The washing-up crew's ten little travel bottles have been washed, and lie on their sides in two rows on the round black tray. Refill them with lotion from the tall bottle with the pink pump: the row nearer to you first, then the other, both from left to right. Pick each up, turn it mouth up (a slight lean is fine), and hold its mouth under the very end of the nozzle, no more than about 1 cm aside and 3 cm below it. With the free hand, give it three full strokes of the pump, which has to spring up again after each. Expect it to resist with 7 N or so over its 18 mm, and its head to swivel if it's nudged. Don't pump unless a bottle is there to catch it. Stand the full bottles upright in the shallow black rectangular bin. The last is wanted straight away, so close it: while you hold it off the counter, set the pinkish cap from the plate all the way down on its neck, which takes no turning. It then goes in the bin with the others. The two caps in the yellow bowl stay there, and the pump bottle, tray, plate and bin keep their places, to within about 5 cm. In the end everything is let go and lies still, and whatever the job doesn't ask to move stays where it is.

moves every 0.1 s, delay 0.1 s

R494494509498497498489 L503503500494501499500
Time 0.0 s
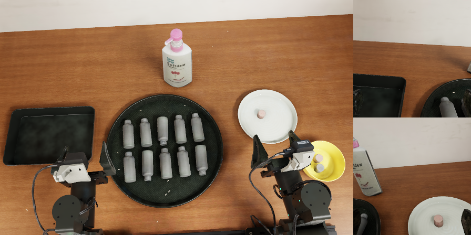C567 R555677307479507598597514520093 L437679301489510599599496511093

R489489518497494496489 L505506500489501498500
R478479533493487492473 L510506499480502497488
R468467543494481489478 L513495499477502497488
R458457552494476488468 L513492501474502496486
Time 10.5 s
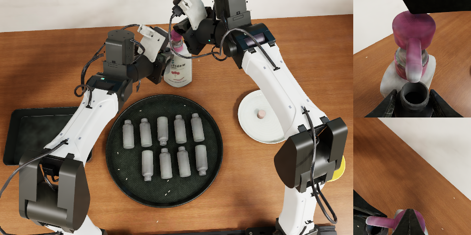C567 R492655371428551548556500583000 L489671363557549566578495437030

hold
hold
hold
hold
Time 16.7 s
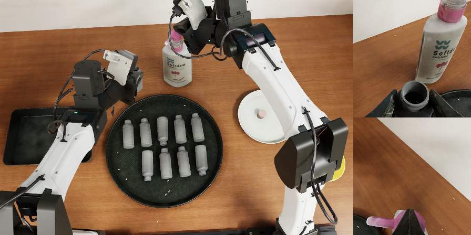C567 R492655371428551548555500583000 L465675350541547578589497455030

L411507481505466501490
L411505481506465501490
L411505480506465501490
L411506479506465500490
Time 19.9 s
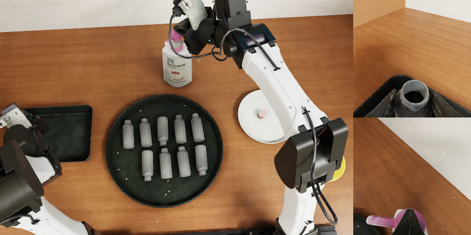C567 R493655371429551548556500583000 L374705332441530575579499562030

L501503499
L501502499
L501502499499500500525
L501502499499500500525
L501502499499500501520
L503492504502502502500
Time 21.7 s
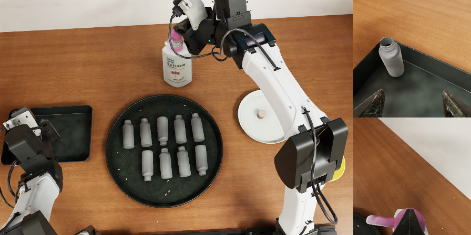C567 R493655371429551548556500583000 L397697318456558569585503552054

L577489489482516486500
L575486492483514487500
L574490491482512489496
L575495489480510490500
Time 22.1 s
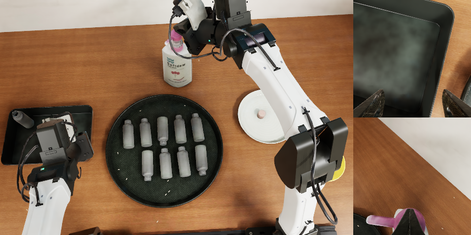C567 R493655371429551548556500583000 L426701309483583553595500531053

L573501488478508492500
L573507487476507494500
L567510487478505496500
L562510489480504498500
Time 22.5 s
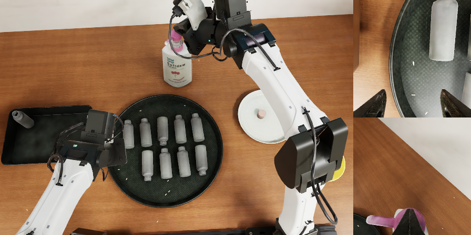C567 R493655371429551548556500583000 L452703301497596526599499513050

L553509491483502498500
L546509494485501498500
L534506496489499499500
L526504498492499499500
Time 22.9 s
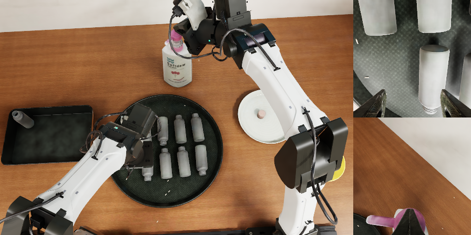C567 R493655371429551548556500583000 L469708297499600507600501505050

L516500500496498499500
L510498502498498499500
L506497503
L506497503
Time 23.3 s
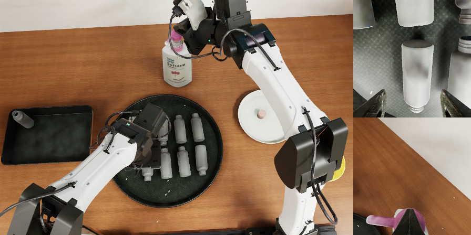C567 R493655371429551548556500583000 L472709296499600503600501506050

L506497503
L504498503
L502499501
hold
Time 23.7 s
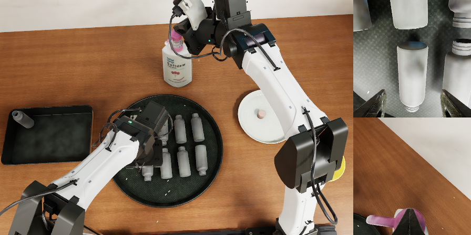C567 R493655371429551548556500583000 L473708297499600502600501507050

hold
hold
L500508498
L499516496500502500500
L498524495
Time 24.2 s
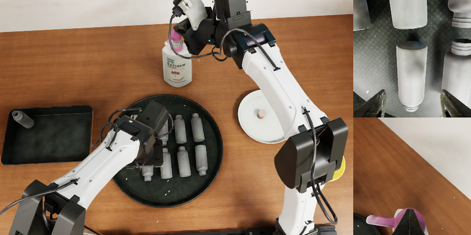C567 R493655371429551548556500583000 L474709298500600503600500507050

L496531491497502502500
L495530490496502502500
L496526491497502502500
L495517492
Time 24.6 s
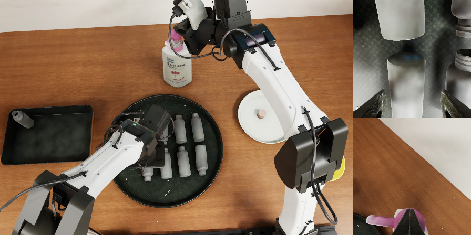C567 R493655371429551548556500583000 L475715298500600503600500507050

L495512492
L495509492
L495508492
L495508492
L495508492
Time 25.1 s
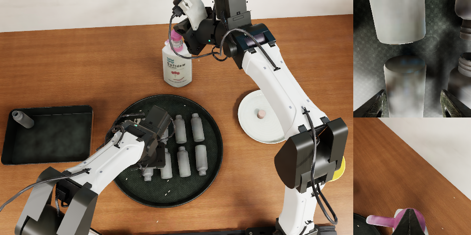C567 R493655371429551548556500583000 L475717298500600502600500507050

L496506494
L498503497
L499502499
hold
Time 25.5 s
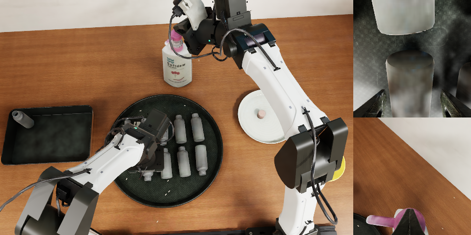C567 R493655371429551548556500583000 L474719296499600501600501505050

hold
hold
hold
L500500500500499500460
L500500500500499500460
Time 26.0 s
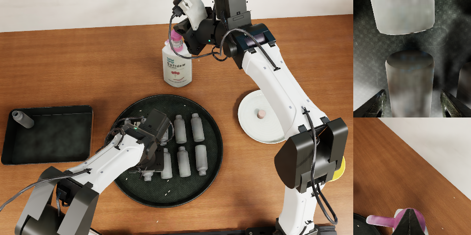C567 R493655371429551548556500583000 L474719296499600501600501505040

L500500500500499500470
L500500500500500500471
L500500500500499500471
hold
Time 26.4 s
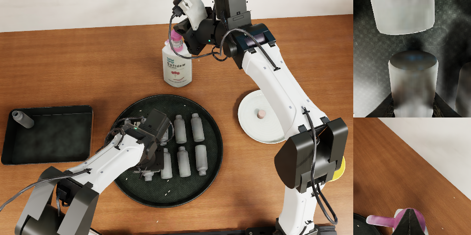C567 R493655371429551548556500583000 L474719296499600501600501505029

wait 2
L500489500
L500479500
L498473497501484499490
L499467500505468498490
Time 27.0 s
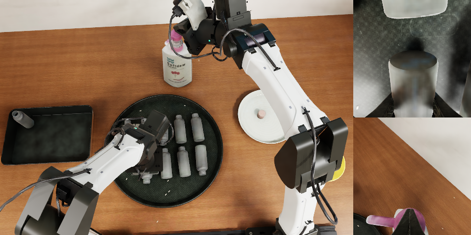C567 R493655371429551548556500583000 L472718292496600496600504508029

L499471500507454498490
L498478498507446498490
L496487496505446499490
L493493492504449499490
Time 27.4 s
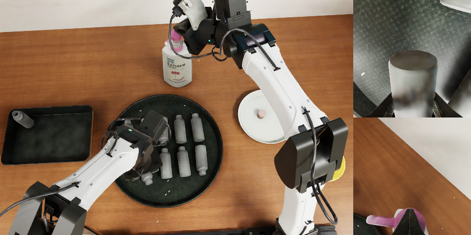C567 R493655371429551548556500583000 L471713292498600499589502546029

L493505490502459500490
L494512493502468500490
L497515498502480500490
L497515500502489501490
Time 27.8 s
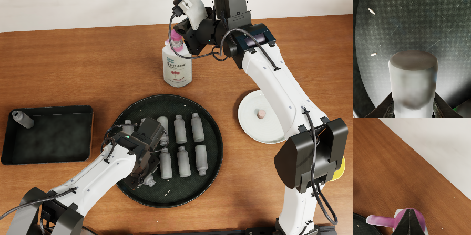C567 R493655371429551548556500583000 L469716289498600499564502577029

L497513500501495501490
L497512499500497502490
L497506499
L497505499
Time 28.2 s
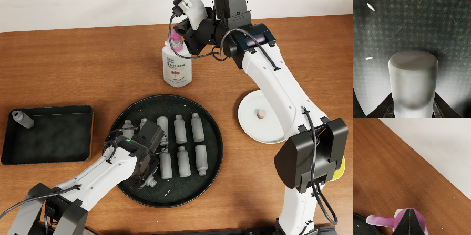C567 R493655371429551548556500583000 L470719289499600500559501580029

L497504499500499502520
L497502499500499502520
L497502499500499502516
L497500501
L497485500
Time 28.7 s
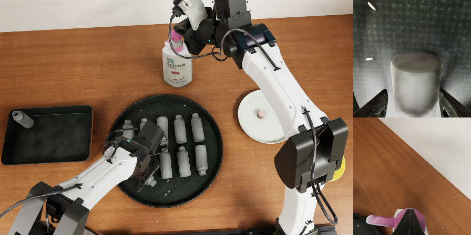C567 R493655371429551548556500583000 L469720289498600499558501581048

L497471500
L500463504502517502500
L507458515506533501500
L508466514505553503500
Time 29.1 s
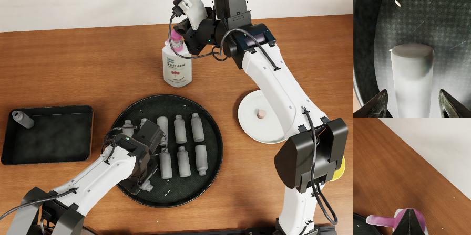C567 R493655371429551548556500583000 L468715285495600494563508577048

L505474511503565505500
L504480510502572506500
L503482510501576506500
L503483510500577507500
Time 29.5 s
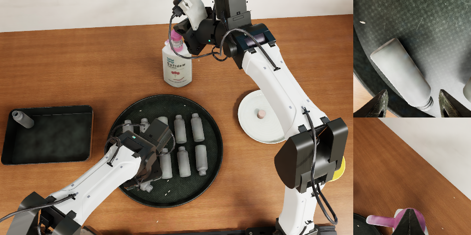C567 R493655371429551548556500583000 L470710285490599497595511528048

L502484510498578509500
L503485510497578509500
L503486510496578510500
L503488509495578511500
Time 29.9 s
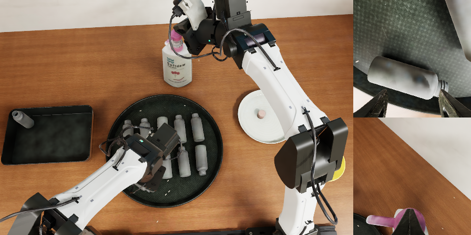C567 R493655371429551548556500583000 L471709284482598502583516446048

L503489509494578512500
L503491508492577513500
L503492508491577515500
L502494507491572515500
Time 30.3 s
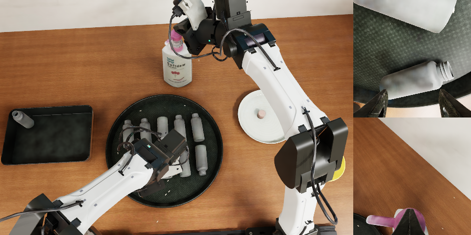C567 R493655371429551548556500583000 L471709284477597508531515406048

L502496507491567514500
L501496506492556513500
L500498505493548512500
L500498504495537509500
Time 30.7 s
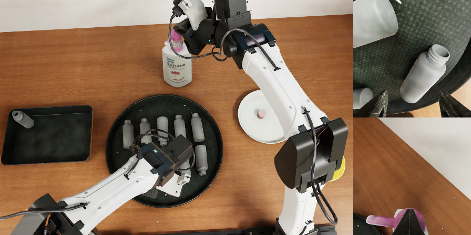C567 R493655371429551548556500583000 L471708285472595514469505405048

L499499503497528507500
L498499502498518505500
L498498502499511504500
L499497502500507502500
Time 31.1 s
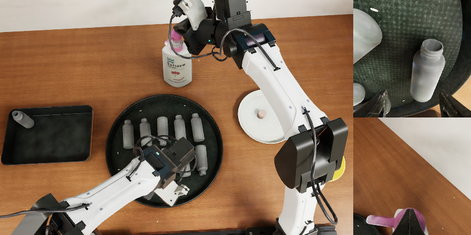C567 R493655371429551548556500583000 L471709285471594517446498416048

L499497502501504501500
L500497501501503501500
L500497501501503501500
L500497501
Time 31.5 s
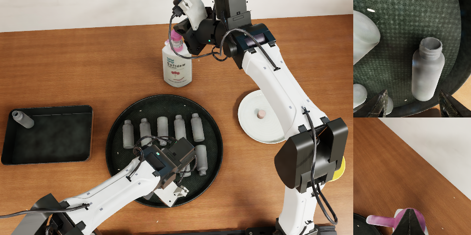C567 R493655371429551548556500583000 L471708285471594517443497418048

L499498501
L500498501
hold
hold
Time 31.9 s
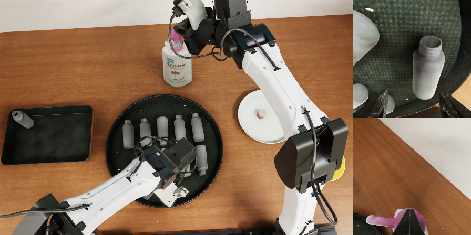C567 R493655371429551548556500583000 L471708286470594518441497419048

hold
hold
hold
hold
hold
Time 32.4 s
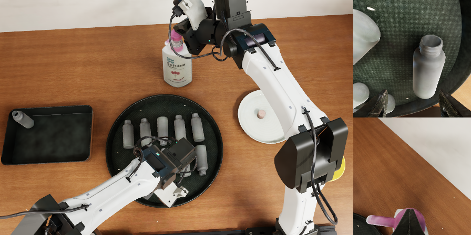C567 R493655371429551548556500583000 L471708286471594518441497419048

hold
L499501496497500502500
L497503493494500505500
L496511490492500506500
L497519489491500506500
L499525491493500504500
L498530492495500502500
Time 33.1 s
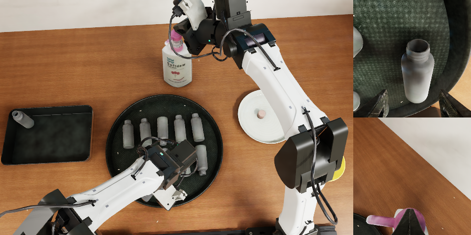C567 R493655371429551548556500583000 L469710283466593514441490420048

L498528494496499502500
L497524494496499502500
L498516495496499502500
L498511495496499502500
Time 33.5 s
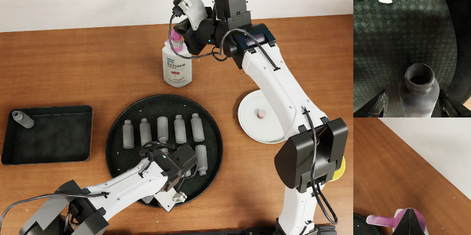C567 R493655371429551548556500583000 L469717283465593513440489420048

L499508495497499501500
L499507496497499501500
L499507496497499501500
L499507496497499501500
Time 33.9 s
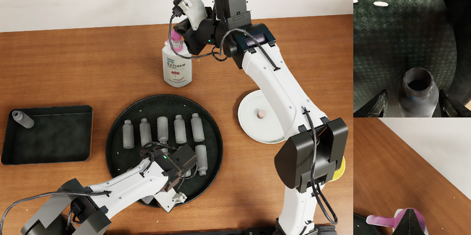C567 R493655371429551548556500583000 L469718283464593512441488421048

L499506496
L499504497
L500502498
L500502499
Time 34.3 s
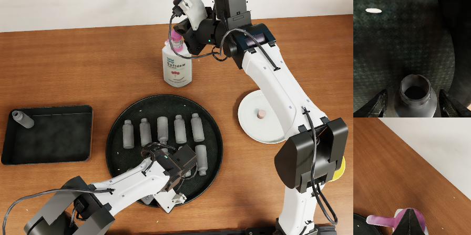C567 R493655371429551548556500583000 L469719282464593511441486421048

L500502499
L500502499
hold
L500501499499500500460
L500502499499500500460
L499500499499500500470
L499500498499500500470
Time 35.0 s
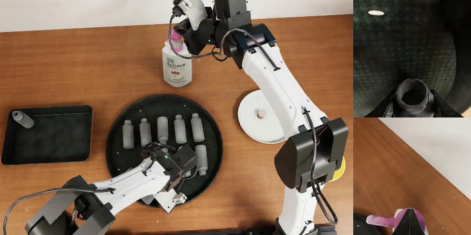C567 R493655371429551548556500583000 L469719282464593511441486420030

L499500499499500500470
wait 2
L500487499
L500474499
L505458514503492492490
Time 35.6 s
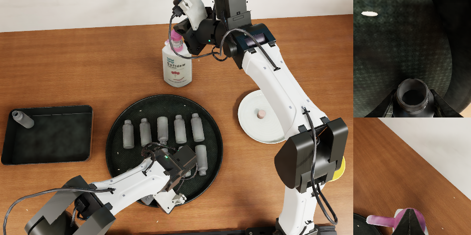C567 R493655371429551548556500583000 L468719280462592507442482421030

L515443537511484482490
L518444555516473473490
L516452559516467469490
L514459559514464467490
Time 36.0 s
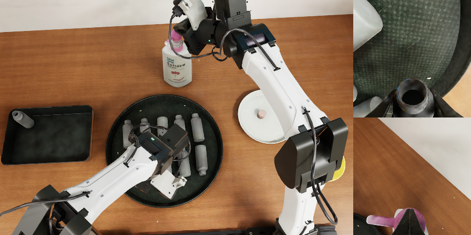C567 R493655371429551548556500583000 L469707289476597505456494410030

L516460560514463466490
L517457560515462465490
L517456560514461464490
L516455562512462463490
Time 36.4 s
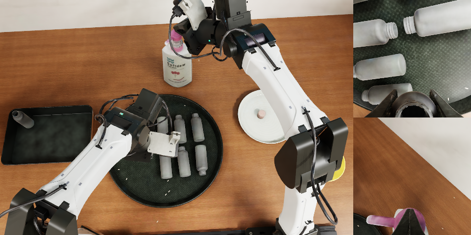C567 R493655371429551548556500583000 L472700307505599514497514401029

L515453564511465462472
L515453565509467461472
L515454564508469460472
L515454564507470460490
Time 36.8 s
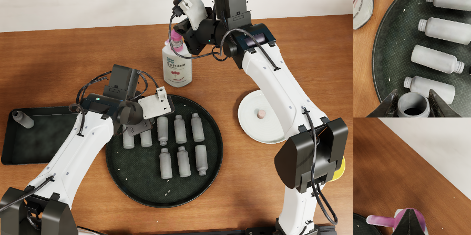C567 R493655371429551548556500583000 L476690328532588534539521410029

L515453563506471460490
L518458558505475464490
L521462554503478468490
L521469545501483476490
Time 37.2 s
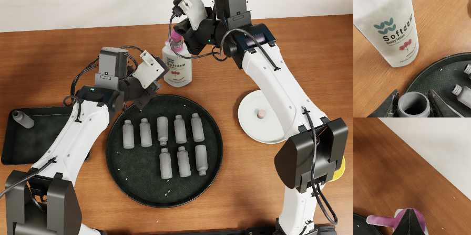C567 R493655371429551548556500583000 L482681348550568554568508427028

L521473539501487482490
L519474530503491488490
L516475523504494491490
L509476516504495495490
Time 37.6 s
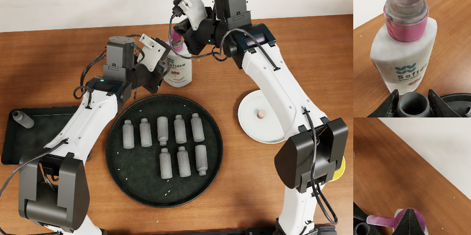C567 R493655371429551548556500583000 L487679359554560559576495435028

L504476513505496497490
L503476511505497498490
L502477511506497499490
L502477511506498499490
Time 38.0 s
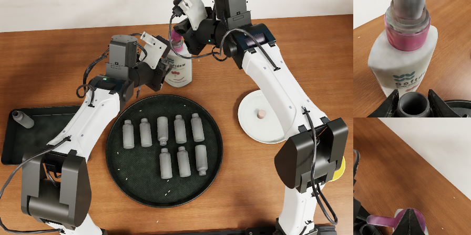C567 R493655371429551548556500583000 L488679360555559559577492437028

L502478510506498500490
L501481509505498500490
L499489505503498500490
L498495503
